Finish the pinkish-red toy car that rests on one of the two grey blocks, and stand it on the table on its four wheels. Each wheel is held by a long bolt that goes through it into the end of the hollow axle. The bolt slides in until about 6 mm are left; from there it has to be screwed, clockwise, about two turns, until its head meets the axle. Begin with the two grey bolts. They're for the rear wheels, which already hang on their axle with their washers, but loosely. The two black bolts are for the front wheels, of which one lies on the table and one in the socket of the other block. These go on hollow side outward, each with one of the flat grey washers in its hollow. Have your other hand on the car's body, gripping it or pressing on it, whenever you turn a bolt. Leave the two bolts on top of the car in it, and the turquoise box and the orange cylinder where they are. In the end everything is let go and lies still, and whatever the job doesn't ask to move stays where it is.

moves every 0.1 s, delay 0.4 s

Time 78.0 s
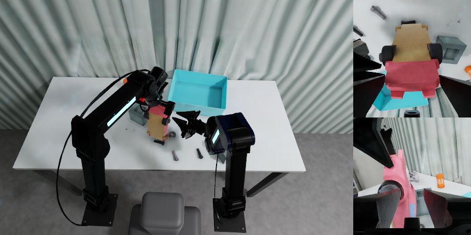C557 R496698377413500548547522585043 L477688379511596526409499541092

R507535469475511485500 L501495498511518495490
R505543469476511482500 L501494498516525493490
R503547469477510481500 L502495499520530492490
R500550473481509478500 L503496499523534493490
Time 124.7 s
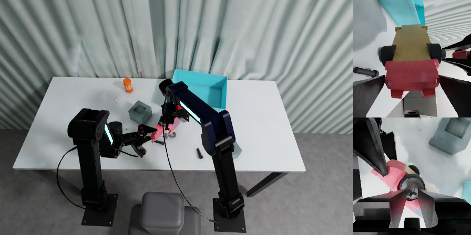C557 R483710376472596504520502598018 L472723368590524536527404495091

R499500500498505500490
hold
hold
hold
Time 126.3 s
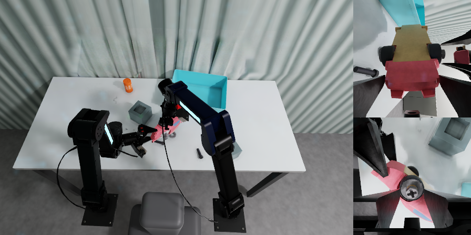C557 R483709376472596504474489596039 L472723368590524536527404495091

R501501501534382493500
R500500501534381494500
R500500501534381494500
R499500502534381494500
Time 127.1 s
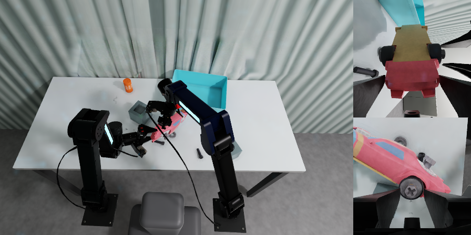C557 R484709377475597504511507401039 L472723368590524536527404495091

R498497500503490501500
R499498500501497501500
R499498500
hold
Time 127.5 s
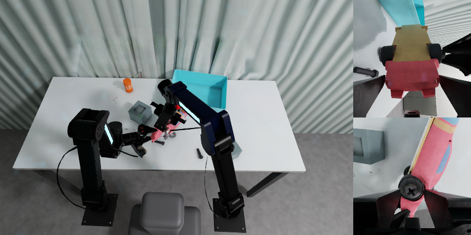C557 R483709377475597504588525459039 L472723368590524536527404495091

hold
hold
hold
hold
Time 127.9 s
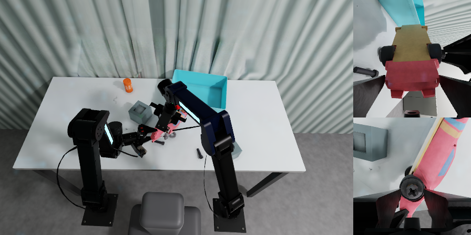C557 R483709377474597505590526464039 L472723368590524536527404495091

hold
R500500500507476499500
R500500500514452497500
R500500500518436496500
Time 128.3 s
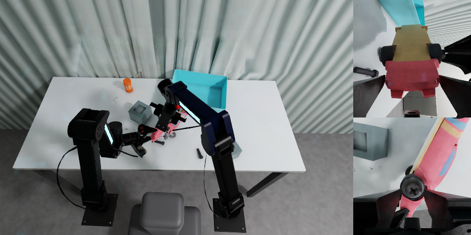C557 R483709377474596505590526464039 L472723368590524536527404495091

R500501500519432496500
R501501500512456497500
R501501499505480498500
R502502499501495499500
R502502499
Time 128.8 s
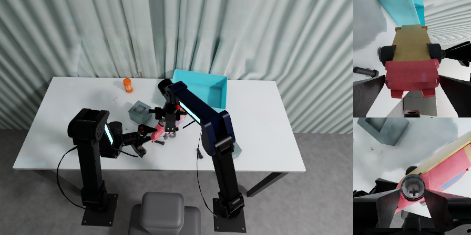C557 R482708377473596505594526522039 L472723368590524536527404495091

R502502499
R501502500
hold
hold
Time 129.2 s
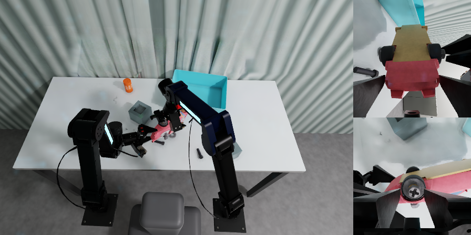C557 R482708377472596505584522549039 L472723368590524536527404495091

hold
hold
hold
R501501499500500499461
R501502499500500499461
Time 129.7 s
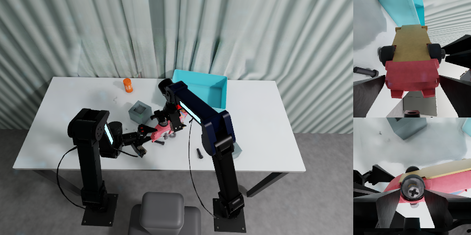C557 R482708377472596505584522549039 L472723368590524536527404495091

R501501499500500499475
R501501500500500499481
R500501500493522501481
R500501499487545502481
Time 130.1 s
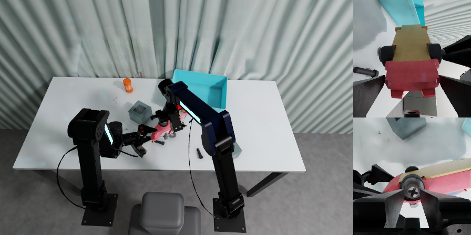C557 R483709377473596505585521549019 L472723368590524536527404495091

R501501499483559503490
R501501500482563503490
R500501499482564503490
R500501499482565503490
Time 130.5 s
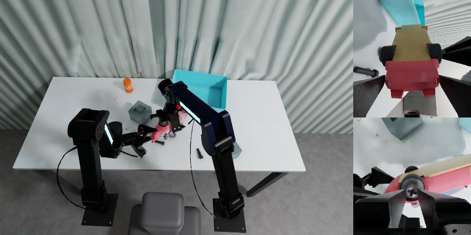C557 R483709377473596505591523535019 L472723368590524536527404495091

R500501499482565504490
R499500499482564504490
R499500499481564504490
R499500499481564504490
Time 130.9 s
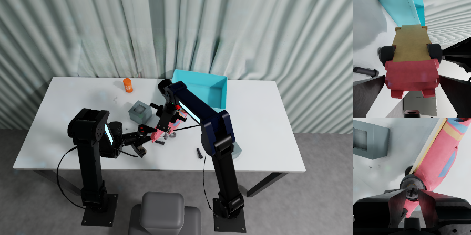C557 R483709377475597505583524450019 L472723368590524536527404495091

R499501499482565504490
R499501499482565504490
R499501500482564505490
R499500500482564505490
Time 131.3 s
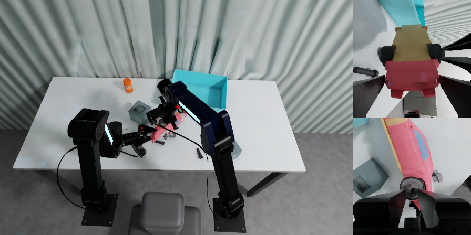C557 R483709378475597505530513406019 L472723368590524536527404495091

R498500500482564504490
R498501500482565504490
R498501501489542503490
R499500501495519502490
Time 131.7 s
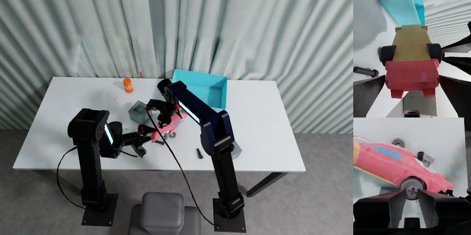C557 R484709377475597504446490417019 L472723368590524536527404495091

R499500501499505501490
hold
R499500501495520502506
R499500501490539503500
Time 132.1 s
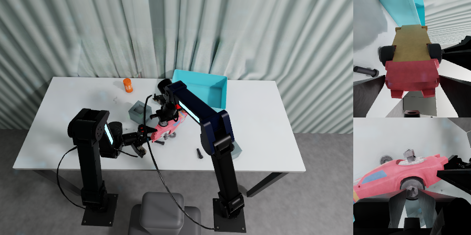C557 R484710377475597503411479460019 L472723368590524535527404495091

R499500501486551503500
R500500501485554503500
R500500501490537502500
R499500501495517501500
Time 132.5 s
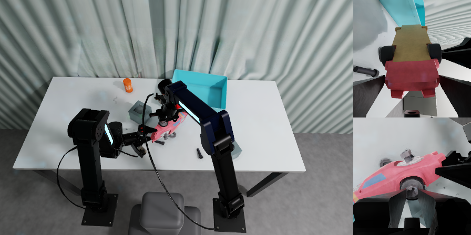C557 R484710377475597503406477473019 L472723368590524536527404495091

R499500501499505501500
hold
hold
hold
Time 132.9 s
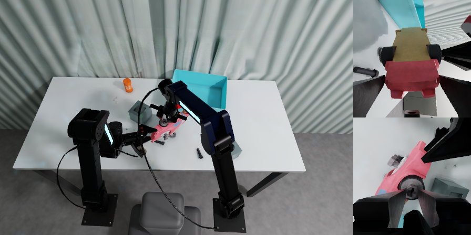C557 R485710376475597503407475526020 L472723368590524536527404495091

hold
R499500500495521501500
R499500500489541502500
R499500500491534502500
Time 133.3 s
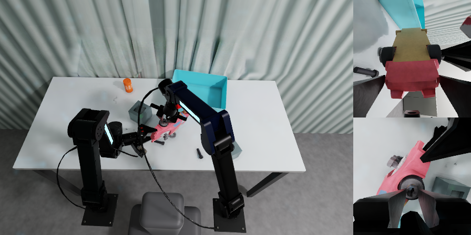C557 R484710376475597503408475529020 L472723368590524536527404495091

R497499501496517502500
R496498502499505502500
R496498503
R496498502
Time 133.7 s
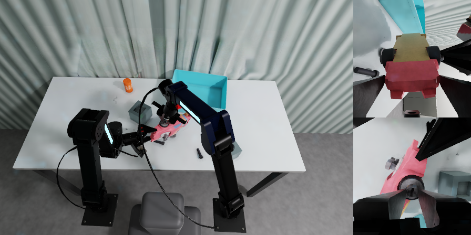C557 R485710376476597502421479558020 L472723368590524536527404496091

R495498502
R496498502
R496498502
R497498502 L501500498
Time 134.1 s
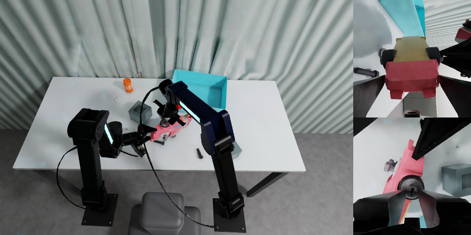C557 R485710376476597502424480562020 L472723368590524536527404495091

R497498501 L501500498
R497499501 L501500498
R497499501 L501500498
R497499501 L501500498
R498499501 L501500498
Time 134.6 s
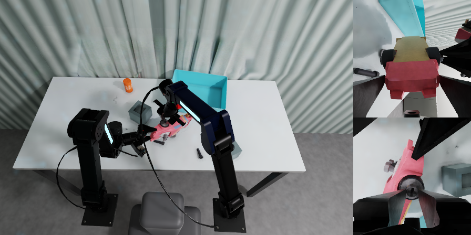C557 R485710376476597502424480562020 L472723369590524537527404495091

R498499501 L501500498
R498499501 L501500498
R498499501 L501500498
R498499501 L501500498
R498499501 L501500498
R498499501501500501519 L501500498
R498499501501500501519
R500499500500500500512
R504500498
R504501498
R503501499
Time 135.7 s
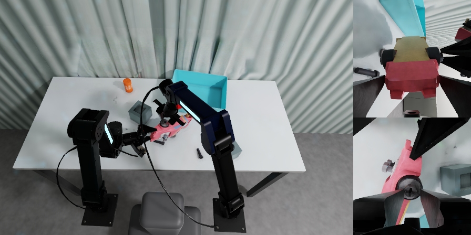C557 R484710377473596503425477562032 L472723368590524536527404496091

R503501499
R503501500
R502502500 L499501502
R502501500 L499501502
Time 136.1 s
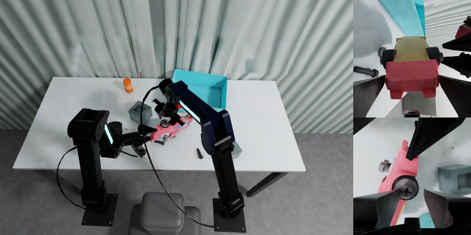C557 R484710376473596503425477562039 L472723368591524535527404496091

R502501500
R502502500
R502502500
R502502500
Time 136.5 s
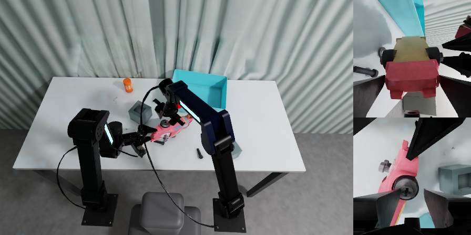C557 R484710376473596503425477562039 L473723368591523535527404495091

R502501500
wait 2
R511488496500500498515
R521475493500501497515
R538472485499502495509 L494499502500497500490
R551478481498502492500 L488497504500494501490
R553495479497502490500 L476490505501490500490
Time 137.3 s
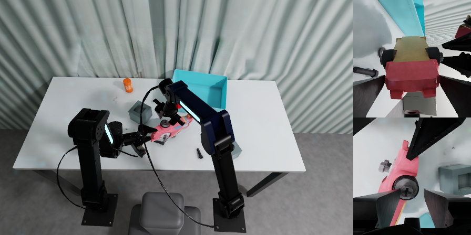C557 R484709376473596503425477562042 L473723368591523535527404495091

R549506481497502489500 L467484506501488500490
R532521492497502490500 L458479506501485499490
R517529503498502491500 L454477504501485499490
R498543514498501492500 L452477502501484498490
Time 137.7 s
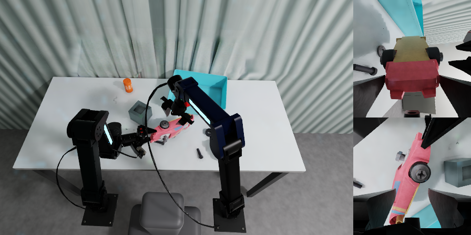C557 R496701372477597504425480564053 L471721366591522535526404494091

R488552520498501492500 L452478502501484498490
R484558521499502493500 L456481503500485499490
R484558518500502493500 L460484503500487499490
R485558515500502493500 L471492502499490499490
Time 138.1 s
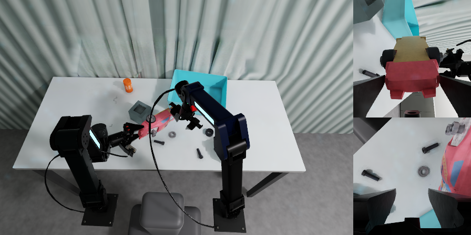C557 R505709371488599501425490566053 L456713367584519551525403495091

R486560513500502493500 L480497501499493499490
R494537506499502495500 L489500501499496499490
R502513502500502497500 L494500502499497500490
R505497502 L496500502
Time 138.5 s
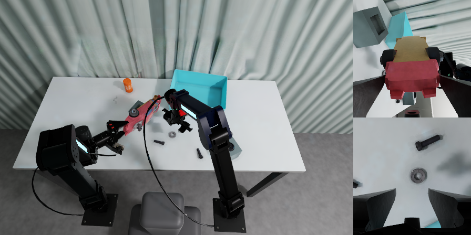C557 R497732379495600500425496566053 L440705368574516565524403496091

R506497501 L497501502
R507497499 L497501502
R507497499 L496501502
R505498498 L496501502
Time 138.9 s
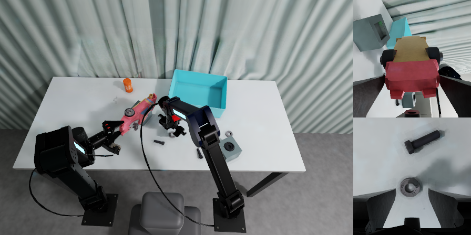C557 R493745381498600500426498567053 L437705367573515567523403497091

R503500498 L497501502
R501500498 L498501502
hold
hold
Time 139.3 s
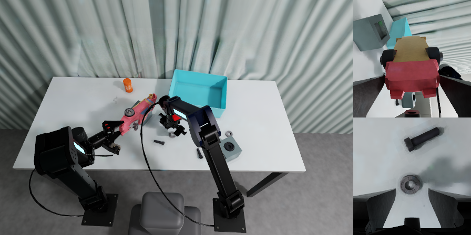C557 R494744381499600501426499567053 L437705367572515567523403497091

hold
hold
R500506500
R500511500
